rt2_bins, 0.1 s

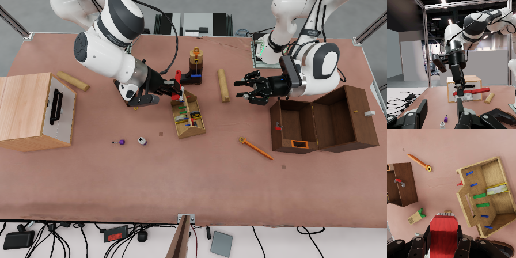R 476 -45 328, -11 58 -80, -16 -81 -57, 39. L 497 189 399, 11 -99 2, -99 -11 -5, 46. Camera 836 32 936, -32 -1 -95, -2 100 0

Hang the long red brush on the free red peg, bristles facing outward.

0 129 134 131 132 138 118 255 128 128 128 128 128 128 124
